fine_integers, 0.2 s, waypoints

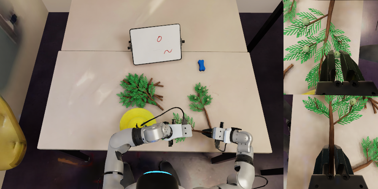R 282 -229 71, 25 79 -56, 96 -13 25, 9. L 266 -103 100, 17 -50 -85, -99 -8 -15, 11. Camera 59 41 1008, 40 3 -92, 3 -100 -1
28245,-22878,7114,-17302,-17293,-11566,857,26609,-10347,10048,20239,-19357,7088,1058

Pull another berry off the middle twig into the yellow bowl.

28257,-22869,7089,-17282,-17259,-11626,0,30320,-1873,10651,21607,-17321,6564,820
